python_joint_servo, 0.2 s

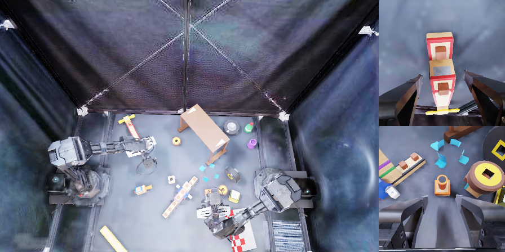R joints 33 21 21 -40 76 138, -60 -132 46, 71 7 -70, 10 -99 0, 44. L joints 26 5 36 25 54 69, 205 232 40, 30 20 -93, -51 86 2, 57. Camera -228 6 1245, 42 -3 -91, 1 -100 3
right.servo_j([0.576, 0.365, 0.371, -0.701, 1.327, 2.410])
right.gripper.move(0.044)
left.servo_j([0.459, 0.090, 0.623, 0.445, 0.947, 1.203])
left.gripper.move(0.057)

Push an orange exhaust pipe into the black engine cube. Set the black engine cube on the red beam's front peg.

left.servo_j([0.430, 0.046, 0.594, 0.422, 1.018, 1.214])
